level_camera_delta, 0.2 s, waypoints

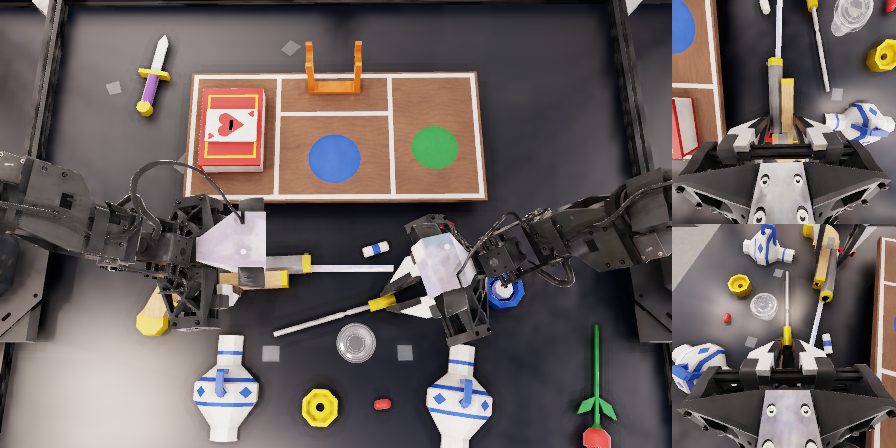R 66 678 93, -71 67 -23, -30 1 95, 13. L -133 676 127, 34 94 1, 5 0 -100, 39. Camera 693, -1 96 27, 100 1 0

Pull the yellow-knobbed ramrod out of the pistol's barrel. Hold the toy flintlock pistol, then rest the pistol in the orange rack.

R495496496500499501487 L500500500500500500487
